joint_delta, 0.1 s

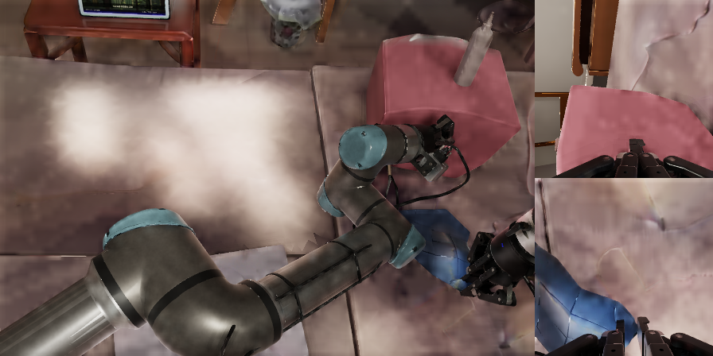R joints 54 -102 131 -114 -83 -123, 362 -427 131, 0 14 -99, -100 5 1, 17. L joints 34 -11 25 -171 -96 -88, 690 -475 150, 42 -82 -38, -18 34 -92, 0. Camera 47 31 868, 59 -12 -80, -5 -99 11

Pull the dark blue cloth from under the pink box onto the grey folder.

R503493499505498509483 L499472554474501500501
